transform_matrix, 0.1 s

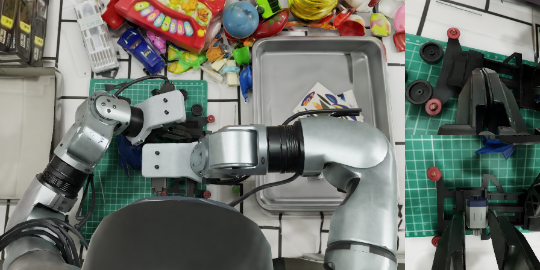R 177 30 41, -2 30 -95, 100 3 -1, 19. L 235 37 26, -4 -74 -67, -96 -16 23, 0. Camera 114 0 734, 17 1 -98, 6 -100 0
right matrix: -0.024 1.000 -0.019 0.177 0.954 0.029 0.300 0.030 0.300 -0.011 -0.954 0.041; gripper: 0.019
left matrix: 0.271 -0.962 -0.038 0.235 -0.654 -0.155 -0.740 0.037 0.706 0.226 -0.671 0.026; gripper: 0.000

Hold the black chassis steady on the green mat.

right matrix: -0.025 1.000 -0.019 0.176 0.955 0.029 0.296 0.029 0.296 -0.011 -0.955 0.032; gripper: 0.000
left matrix: 0.283 -0.958 -0.040 0.234 -0.660 -0.164 -0.733 0.038 0.696 0.234 -0.679 0.024
